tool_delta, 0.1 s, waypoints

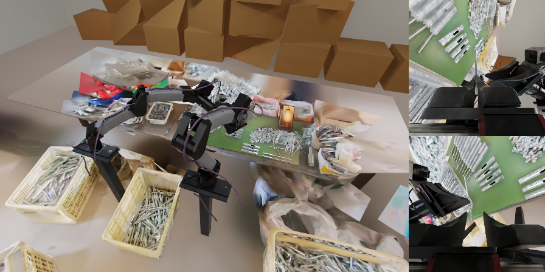R 108 716 784, 6 75 66, 49 55 -68, 42. L 91 742 841, 80 48 -37, 35 -87 -36, 3. Camera 839, 0 71 71, 100 0 0

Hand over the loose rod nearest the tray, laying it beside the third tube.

R498493498505500498501 L489501505494494499497
